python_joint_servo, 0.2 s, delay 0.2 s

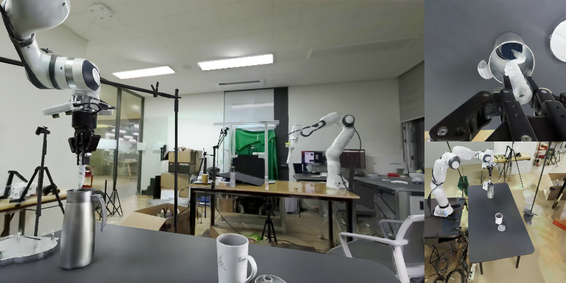R joints 26 26 11 -87 -8 108 37, 550 366 325, -4 -9 -99, -1 100 -9, 23. Camera 92 -317 344, 91 41 8, 41 -91 1
arm.servo_j([0.447, 0.457, 0.195, -1.526, -0.132, 1.881, 0.650])
arm.gripper.move(0.023)

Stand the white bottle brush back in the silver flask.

arm.servo_j([0.443, 0.437, 0.193, -1.582, -0.135, 1.938, 0.659])
arm.gripper.move(0.000)
